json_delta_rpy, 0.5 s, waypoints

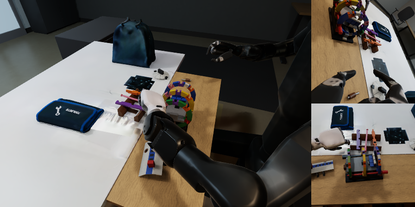R 364 -259 183, 58 68 -44, 71 -17 68, 30, tips 9 90 176, 9 141 189, -6 89 119, -24 94 123, -44 99 121. L 524 128 106, 50 -30 -81, 16 -89 42, 36, tips -14 98 176, -12 156 180, 3 103 116, 23 104 115, 41 111 118. Camera 312 608 570, 28 -72 -63, -93 -36 0

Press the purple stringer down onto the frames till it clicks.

{"right": {"position": {"x": -0.1, "y": -0.3, "z": -0.3}, "rotation": {"roll": -0.3, "pitch": 0.0, "yaw": 0.0}, "grip": 0.43, "thumb": {"thumb_x": 0.0, "thumb_y": 0.7, "thumb_z": -0.2}, "index": {"index_x": 0.0, "index_y": -0.3, "index_z": -0.1}, "ring": {"ring_x": 0.0, "ring_y": 0.0, "ring_z": -0.2}}, "left": {"position": {"x": 65.4, "y": -64.2, "z": -33.8}, "rotation": {"roll": 27.9, "pitch": -14.1, "yaw": -7.9}, "grip": 0.38, "thumb": {"thumb_x": 0.0, "thumb_y": 0.5, "thumb_z": -0.1}, "index": {"index_x": 0.0, "index_y": 0.4, "index_z": 0.0}}}
